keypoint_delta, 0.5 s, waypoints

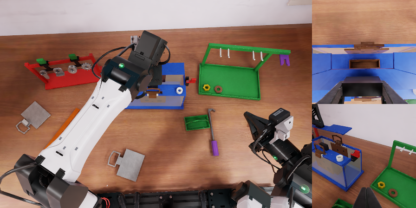R 258 544 170, -52 20 83, 85 -1 53, 0. L -31 565 324, 6 83 55, 100 -6 -2, 36. Camera 797, 0 94 35, 100 0 0

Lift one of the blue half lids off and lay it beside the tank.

R500500500 L463505437457515482528509480
